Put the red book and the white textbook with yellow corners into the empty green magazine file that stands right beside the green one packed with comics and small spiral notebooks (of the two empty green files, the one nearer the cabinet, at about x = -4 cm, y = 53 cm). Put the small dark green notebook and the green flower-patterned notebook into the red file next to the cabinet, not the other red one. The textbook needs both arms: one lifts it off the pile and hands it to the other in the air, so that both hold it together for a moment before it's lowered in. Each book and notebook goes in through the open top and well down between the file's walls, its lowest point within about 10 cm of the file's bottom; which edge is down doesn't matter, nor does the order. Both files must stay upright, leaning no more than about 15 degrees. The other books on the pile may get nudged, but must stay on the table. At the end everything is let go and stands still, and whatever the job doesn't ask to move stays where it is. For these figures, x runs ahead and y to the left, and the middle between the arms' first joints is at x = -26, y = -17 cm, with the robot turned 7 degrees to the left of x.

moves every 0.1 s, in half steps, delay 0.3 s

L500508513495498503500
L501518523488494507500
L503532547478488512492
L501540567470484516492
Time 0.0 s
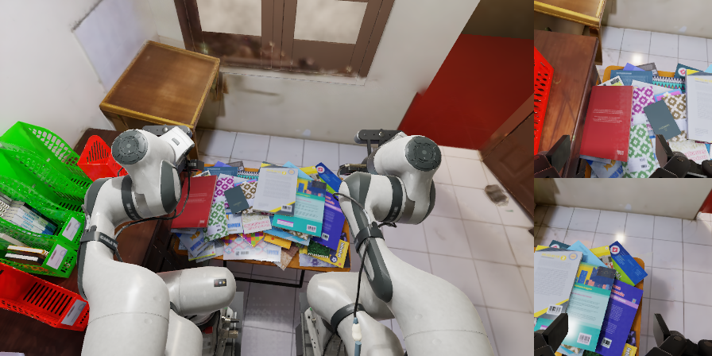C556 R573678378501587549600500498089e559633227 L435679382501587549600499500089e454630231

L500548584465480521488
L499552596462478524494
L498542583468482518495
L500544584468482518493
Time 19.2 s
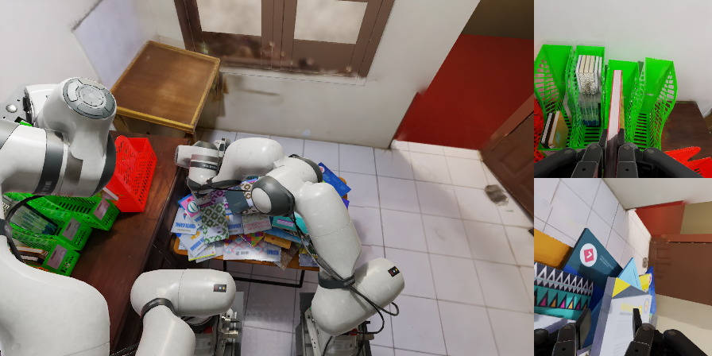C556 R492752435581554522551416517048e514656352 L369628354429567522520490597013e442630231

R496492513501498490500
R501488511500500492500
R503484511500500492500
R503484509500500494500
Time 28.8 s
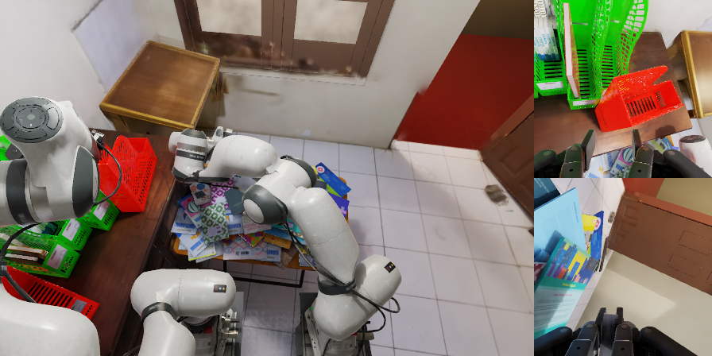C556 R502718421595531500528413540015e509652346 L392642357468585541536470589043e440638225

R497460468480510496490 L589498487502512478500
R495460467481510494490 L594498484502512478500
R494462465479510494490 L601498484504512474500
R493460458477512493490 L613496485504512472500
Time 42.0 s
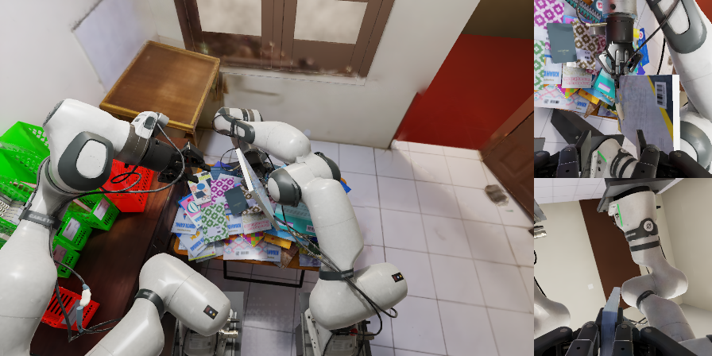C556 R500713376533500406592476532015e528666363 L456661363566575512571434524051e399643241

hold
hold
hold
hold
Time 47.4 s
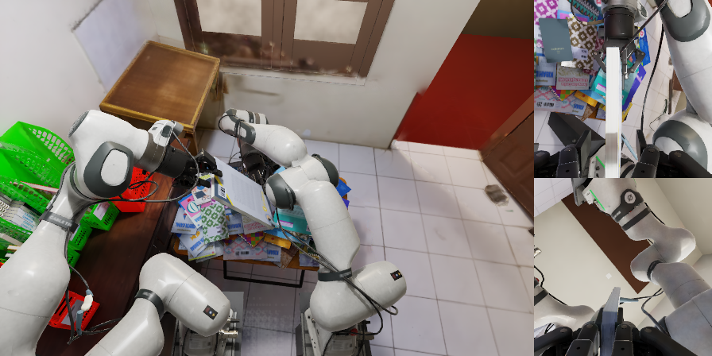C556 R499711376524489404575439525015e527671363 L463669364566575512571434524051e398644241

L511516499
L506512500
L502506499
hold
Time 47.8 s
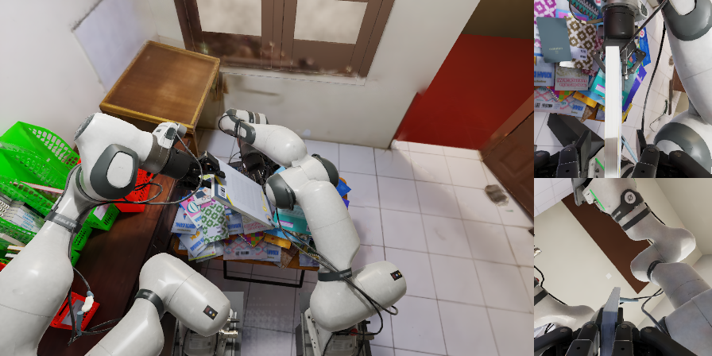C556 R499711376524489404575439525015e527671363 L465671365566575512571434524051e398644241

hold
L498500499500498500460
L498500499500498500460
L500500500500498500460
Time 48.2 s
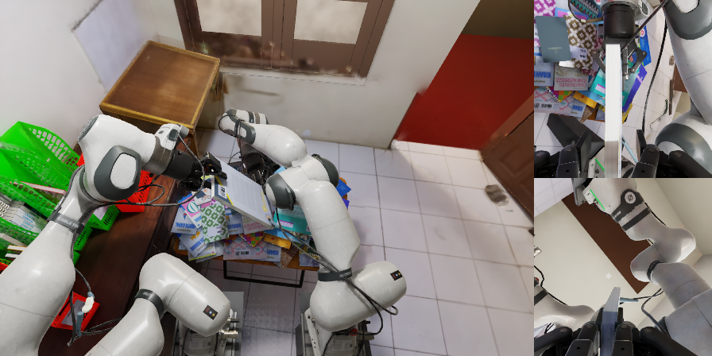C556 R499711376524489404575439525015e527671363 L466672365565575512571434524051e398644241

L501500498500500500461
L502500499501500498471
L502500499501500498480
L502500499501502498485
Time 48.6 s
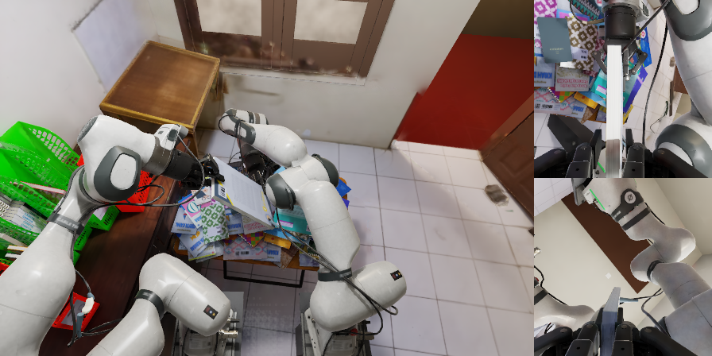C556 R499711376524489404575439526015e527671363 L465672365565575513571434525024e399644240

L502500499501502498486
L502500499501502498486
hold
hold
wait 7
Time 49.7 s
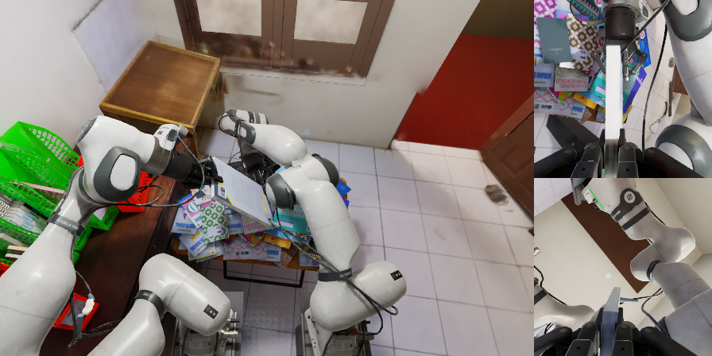C556 R500711376524489404575439526015e527670363 L466672365565575513571434525014e399644240

hold
hold
hold
R499500502502500501540
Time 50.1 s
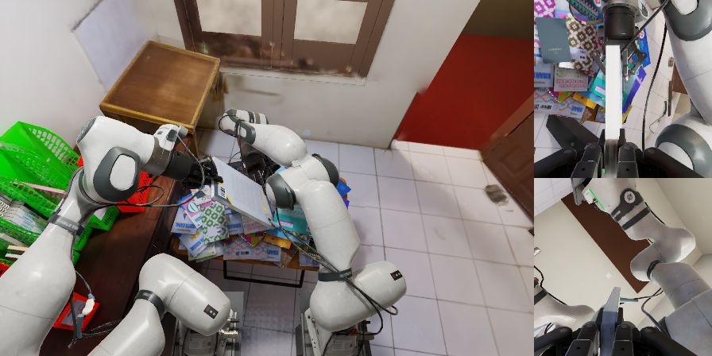C556 R499711376524489403575439525015e527670363 L466672365566574513570433524014e399644240

R499500502502500501540
R500500500500500500540
R500504500501500498536 L496490505
R500508500501500498528 L491482510
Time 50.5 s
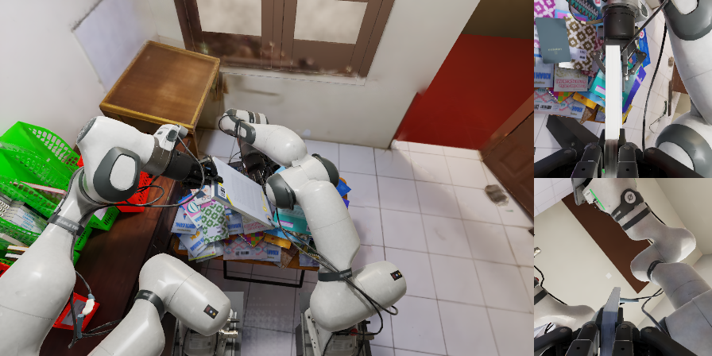C556 R499711376524489403575439525019e527670363 L466672364566574513571434524014e399645240

R500512500499500498519 L488480511
R500512500499500498510 L491480510
R499512502 L491484508
R499510502 L497492503
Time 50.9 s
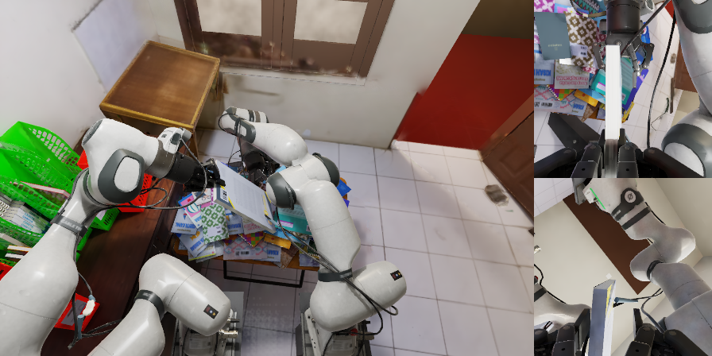C556 R499710376524490403576440525054e527669363 L467674363565575511571434524014e399645240

R499510504 L500498500
R499508504
R499508504
R499506504
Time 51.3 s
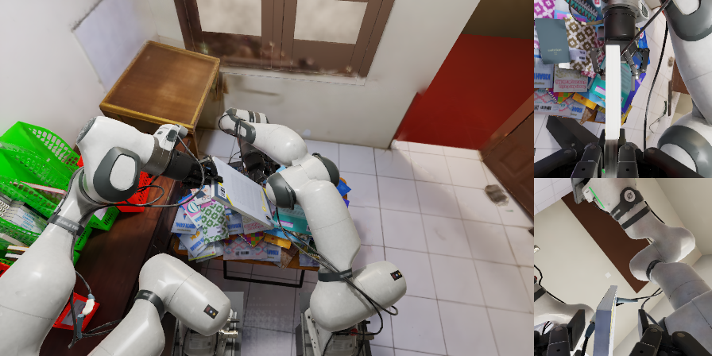C556 R500710376524489404575440526060e527669363 L466672365566574513571433524014e399645240

R499504504
R498502506
R499502504
hold
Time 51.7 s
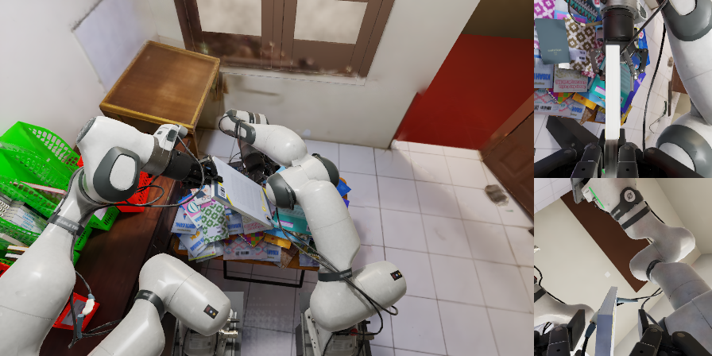C556 R500711376524488404575439526060e527670363 L465672365566574513571433524014e399645240

L492492500
L481480501
L460460501497496503490
L444444500494492505490
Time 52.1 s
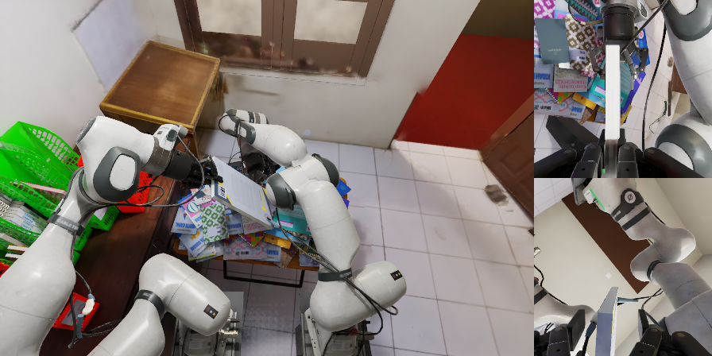C556 R499711376524489403575439525060e527670363 L466672365566574513570433524014e399645240

L427432499492484512490
L419430499491478518490
L432446499492480521490
R498492506505506497500 L428450496488474526490
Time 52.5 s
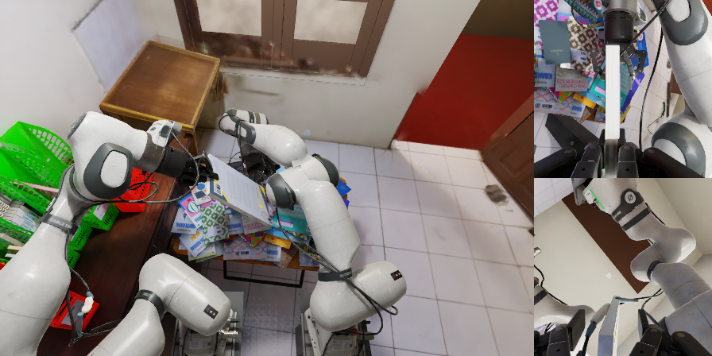C556 R500711376524489403575439525060e527671363 L462667365566574514570433526014e399644240

R499486512509510497500 L424450494485470531490
R499486512509510497500 L437462496488474528490
R499474518514520494505 L429458494487470530490
R496462526522526490505 L424456490484466533490
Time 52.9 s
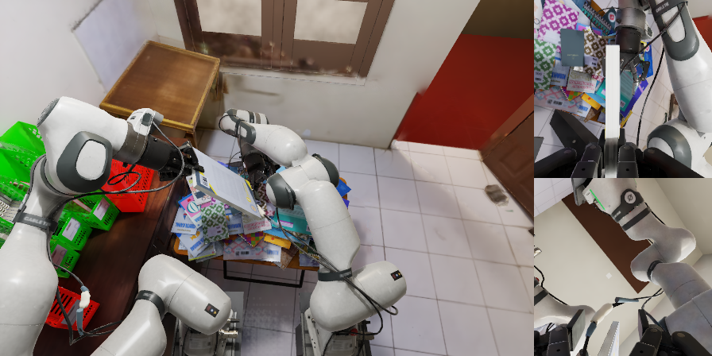C556 R500711376523489403575438525060e527670364 L453657364560578518570438536014e403642239

R496450534527534487508 L415452483481462536490
R497438539531540486500 L411446478480458538490
R496434541534544485508 L410446473480458540490
R496434541532546484505 L411448470478456539490
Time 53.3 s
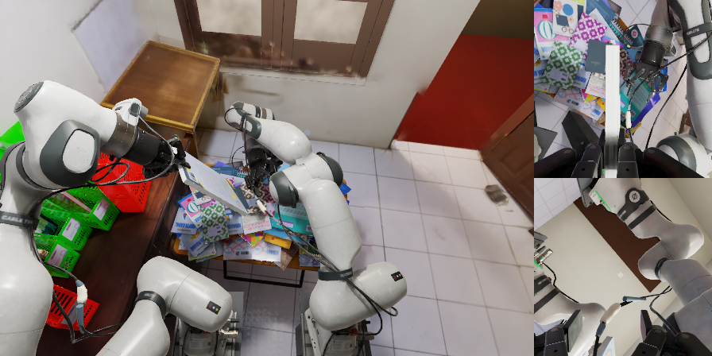C556 R499710380515495401574434515065e530668364 L445651362548585521570448550014e409637238

R495434538532546484508 L412450468479456537490
R493438538530546484500 L410452467477456537490
R491440537530546484508 L407454468477456537490
R491442539530546484505 L405456470477456537490
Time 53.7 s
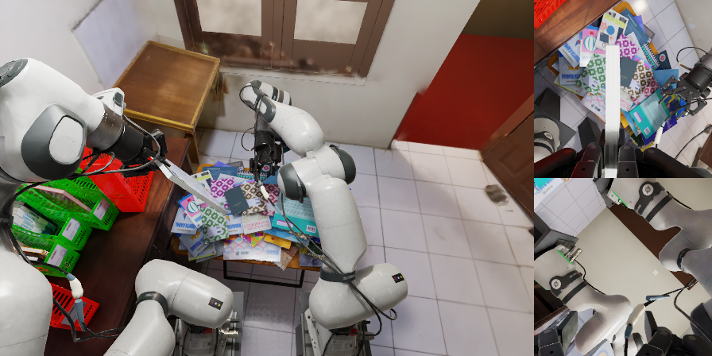C556 R499702389496513401569429488074e536658363 L433643357530593521565464567014e418632237

R490444541527546485508 L402460479479456537490
R492444541527548485500 L398462485478456539490
R491448543527546485506 L395466496478456539490
R493450544527546485500 L390470505478456539490
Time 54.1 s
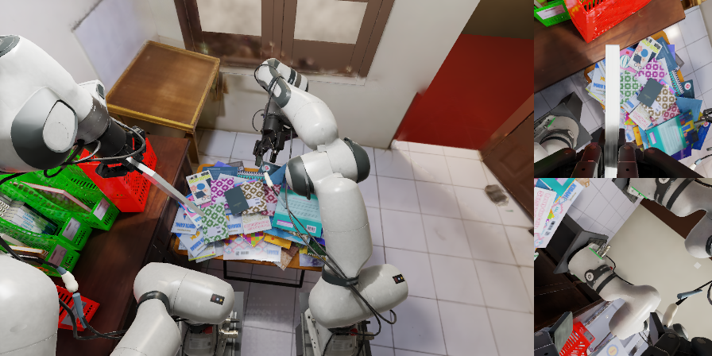C556 R499695398478530407558428462082e541647359 L422637352512598518553479582014e426627239

R495462526519534491500 L417478507481468530490
R495464526519534491500 L417480513481470530490
R493468529519534491500 L411482518483468530490
R494474521517530492500 L421482512483472528490
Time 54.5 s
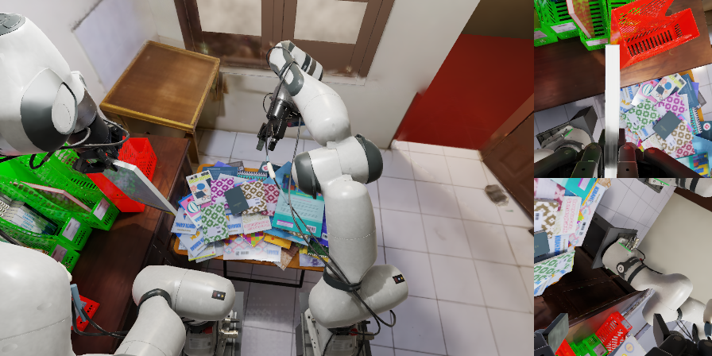C556 R498689406464545418543430443089e543639355 L410634351495599513539490592014e432622242

R496468528519532491500 L443484508487480521490
R496464536522536490500 L465486506491490516490
R496462543524538488500 L477488501492494512490
R499462539524536490500 L480488496495496511490
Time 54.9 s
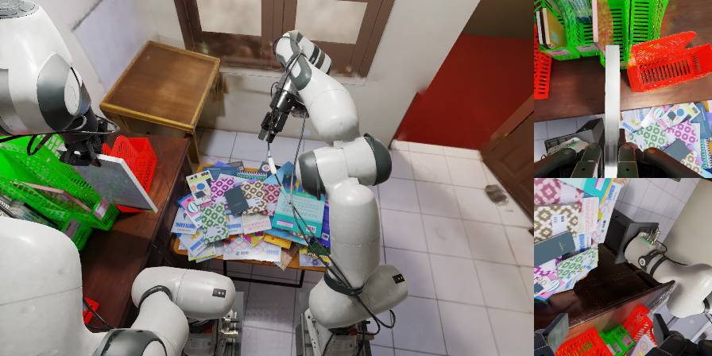C556 R497685413456556430530435430089e545632350 L399633353484599505526499597014e436617248

R499466531519532491500 L481490494495496509490
R500478513512522495500 L481490494495496509490
R502486507509518497500 L485492495495498509490
R505494506509516497500 L490496497494500507490
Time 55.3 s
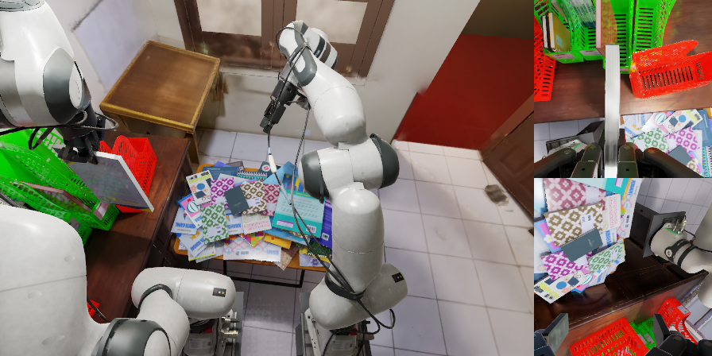C556 R496680423449568447510444418089e546626345 L397632355481598503523502597014e437615251

R507496506509514497500 L494498498
R508494502509512497500
R508492500507512496500
R509492498508512494500 L499500496
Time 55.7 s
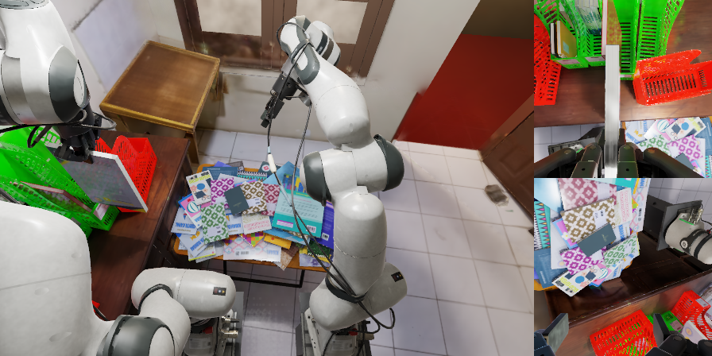C556 R496677428447572456501449414089e546624341 L395631354477597501520504598014e439614252

R511492499508512494500 L499500496
R512494495507508496500
R512498489506506495500
R513502485
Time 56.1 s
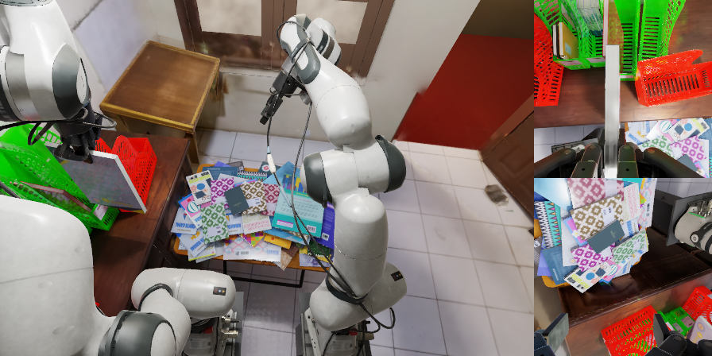C556 R495676431445575462495452412089e546622340 L395631354476597500521505598014e439614253

R513504483
R514506481
R514506481
R511504483
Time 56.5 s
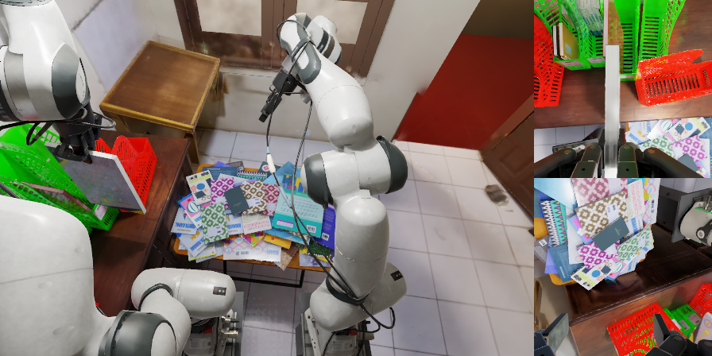C556 R495674432445576465492454412089e546621338 L395631354476597500522506597014e439614253

R509504484
R505506489
R504508495
R502508501
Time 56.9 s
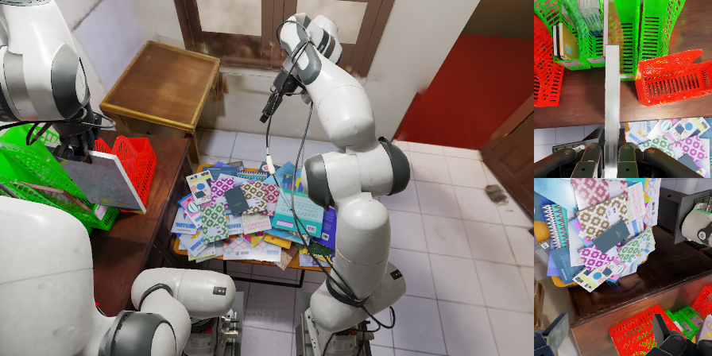C556 R496674431446577467490455411089e546620336 L395631354476597500521506598014e439614253

R501506504
R499502504
R498500506
R498500506
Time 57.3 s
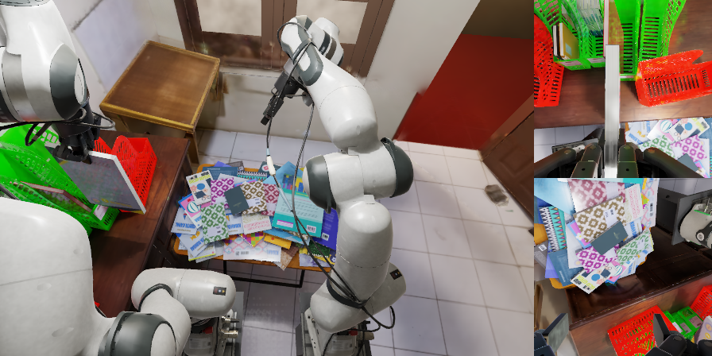C556 R497675429446577466491454412089e546618335 L394631354477597500521505598014e439614253

R498500506
R498500506
R498500506
R498500506
R498500506
R498500506
R499500504
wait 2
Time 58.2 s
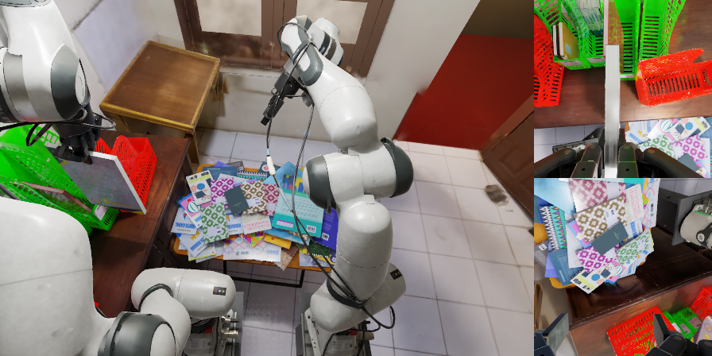C556 R497675429446577466491455411089e546618335 L395631354477597500522505597014e439614253

hold
hold
hold
hold
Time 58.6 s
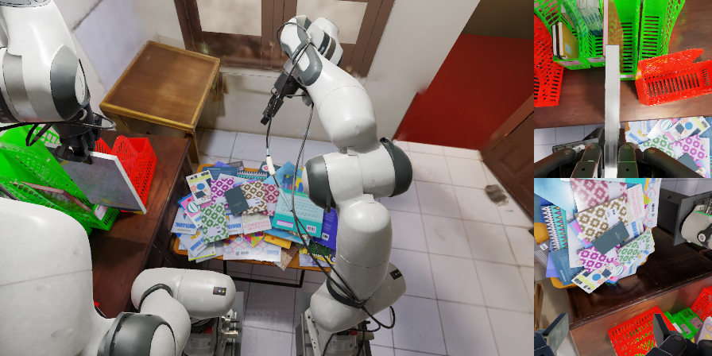C556 R497675430446577466491455411089e546619335 L395631354477597500522505597014e439614252

hold
R518496495496506499500 L495500511
R536494490494512498500 L490500520
R563490483490524497500 L476500532
R583486472488532497500 L462498543
R573484465488530497500 L463496541
R575482458488532499500 L446492540
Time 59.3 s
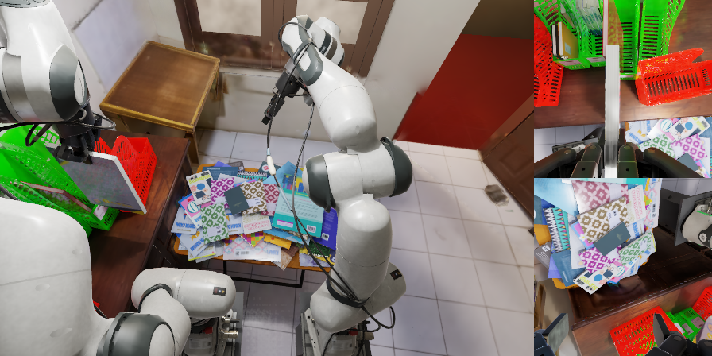C556 R499675431446577467489455411089e547619335 L394631354477597500522505597014e439614253

R576484454488536499500 L432488538
R574488455488536497500 L425486536
R580494455488538499500 L413486533
R583496453488540499500 L407486533
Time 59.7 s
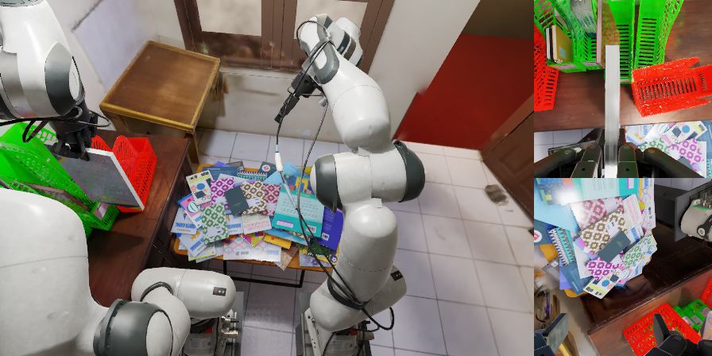C556 R511673430443577471476451416089e550616332 L390633358478598500521505598014e438612256

R578500454490540499500 L408486529
R581504453490540499500 L404484530
R581508451488540499500 L402484529
R574508453490538499500 L404484528
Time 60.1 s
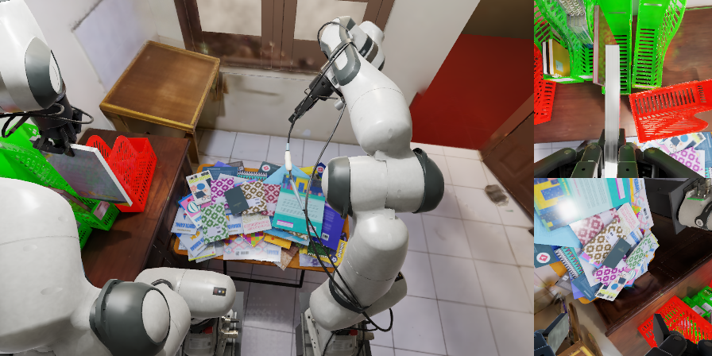C556 R524672427440577477461447424089e555612325 L379633362478598501522504598014e436610261

R576514454490540499500 L404484530
R576518454490540499500 L401484531
R572518454490538499500 L407484531
R572522453490540499500 L409486532
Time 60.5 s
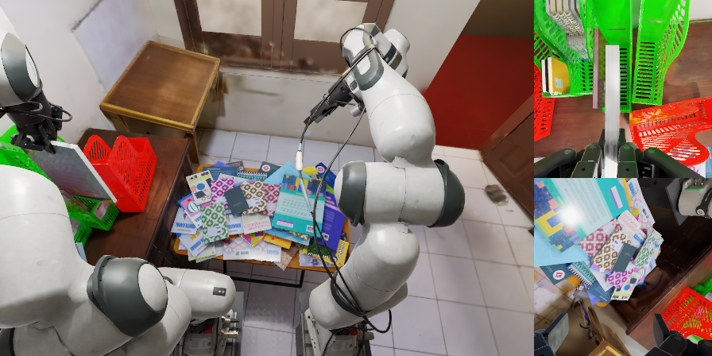C556 R538673424438577484448445435089e559609318 L366634364478598501521504598014e435608268

R574524455490540499500 L411488534
R567526455490538497500 L415488533
R570528454490538499500 L426498530
R571530456490540499500 L436506527
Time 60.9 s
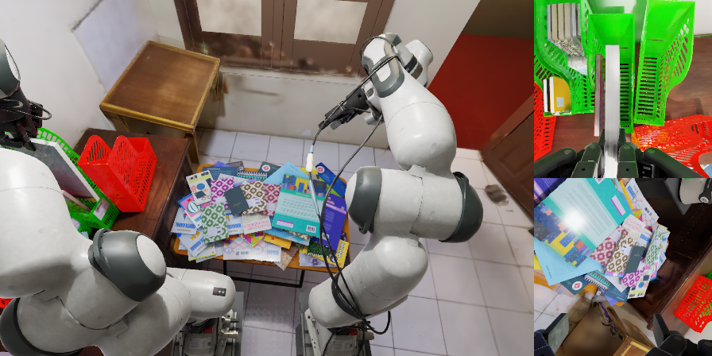C556 R551676420437578492436443448089e563607312 L353634366477597500521505598014e434606276

R567528457492538500500 L447512524
R542520464494528500500 L461534520
R515512471498518501500 L473554515
R496506478498510499500 L487574509
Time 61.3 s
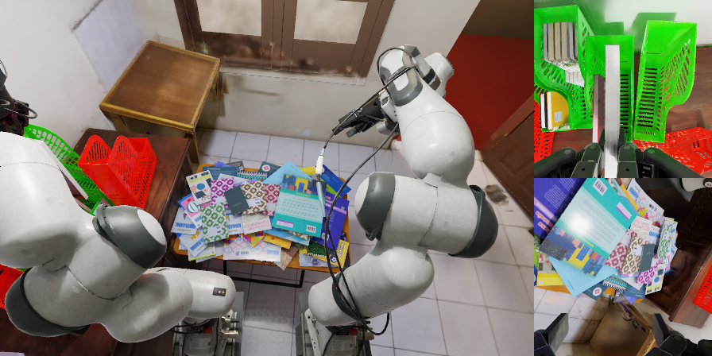C556 R564680417438579499427442464089e566606307 L344636369477597499521506598014e433605284

R489504482500506500500 L499590504
R488504484 L503576497
R486504485 L511576493506498502490
R486502485 L515570490506496502490
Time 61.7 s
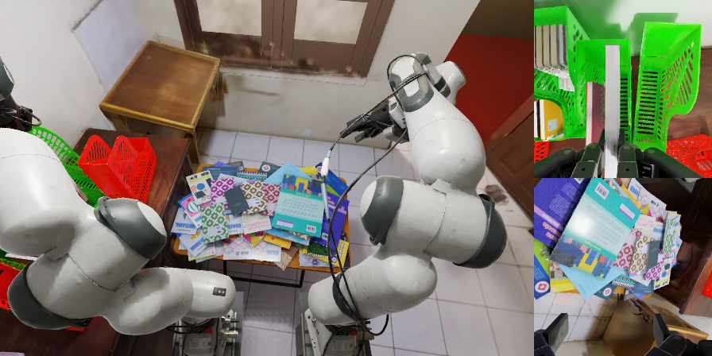C556 R569681415438579503424442471089e567605303 L340644371477597498522507597014e433605286

R489500488 L518564489508496502490
R494498492 L516560488506496502490
L512550487505496504490
L508540488505496504490
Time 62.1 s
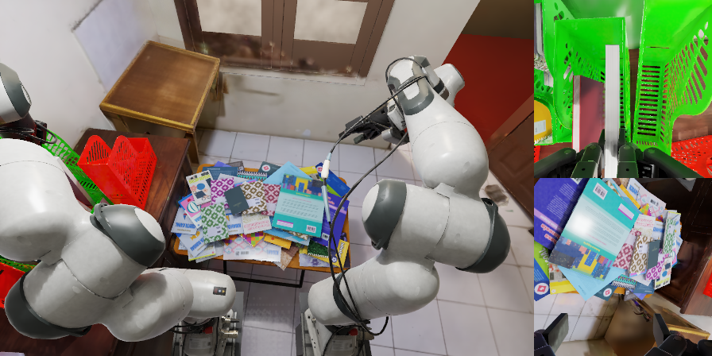C556 R568682414438579504424442472089e567605301 L342657372478598498523507597014e433606283

R503502503 L505530489505496504490
R503502505 L503518490505496504490
R503502505 L498514491505496506490
R503502505 L497510491505496506490
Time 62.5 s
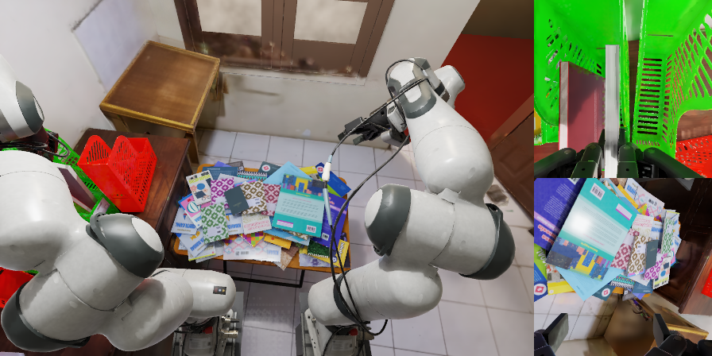C556 R567681412438578505424441472089e568605299 L344665371479598498523506597014e433606279

R503502505 L497512491505496506490
R503502505 L497512491505496504490
R503502505 L495512490505496504490
R503502505 L495508490503496503490
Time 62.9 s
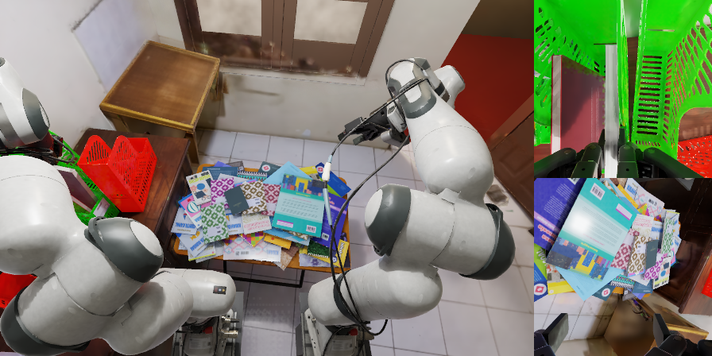C556 R567681412438578505424441472089e568605299 L345669371479598499523506597014e433606278

R503502505 L494502492503494505490
R503500505 L492496491503494505490
R503498505 L492494491503494505516
R503498503 L492492491503496505516
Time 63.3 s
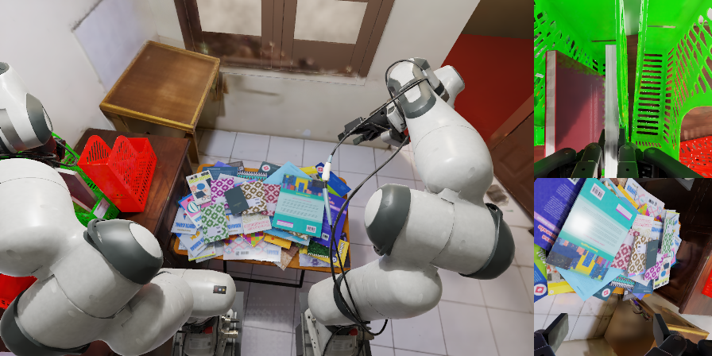C556 R567682412438578504424441472089e568605299 L345671371479598499524506597014e433606277

L492492491503496505516
L495496490503496503507
L498504491
L502510494
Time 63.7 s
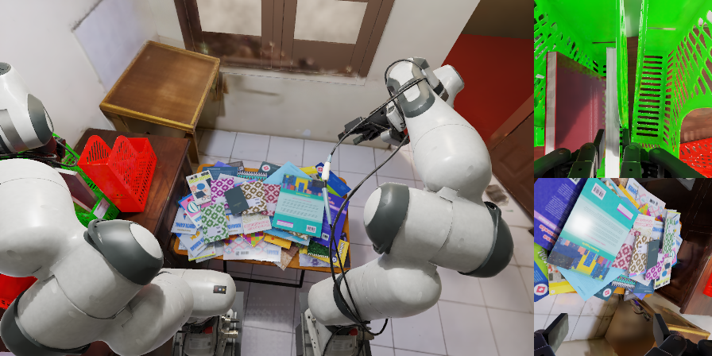C556 R568682413438579504424442472089e568605300 L345671371477597500523506597026e433606276

L502512499
L504510501
L501504502
hold
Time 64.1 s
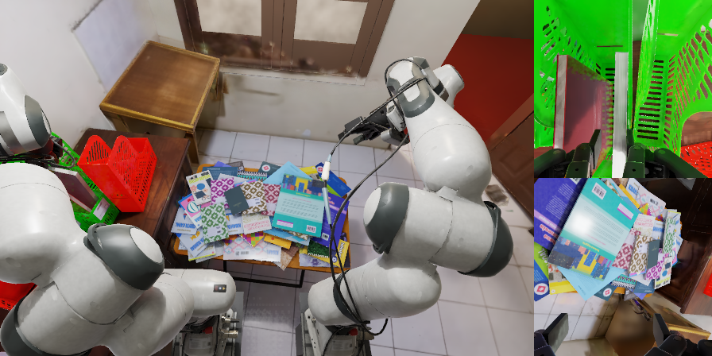C556 R568682413439579504424442472089e568605300 L344670370476597501521504598030e434606275

hold
hold
hold
hold
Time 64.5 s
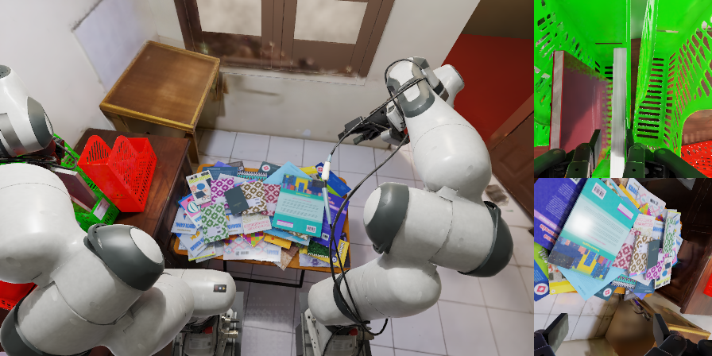C556 R568682413438579504424442472089e568605300 L344671370477597501521504598030e434606275

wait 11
L501488498
L502474499
L508452494
L515434490496502499500
L536426469493510502500
L553422449492518506500
L567438430489524509500
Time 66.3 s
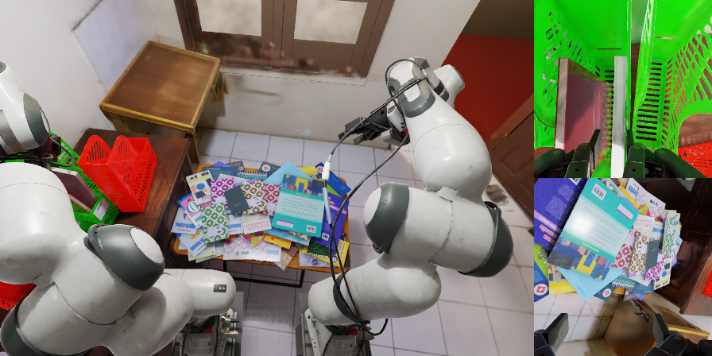C556 R568682413438579504424442472089e568605300 L343668370476597502521504598030e434606275

L575454416491528510500
L580474413491530510500
L588500415488532511505
L594516421485534514505
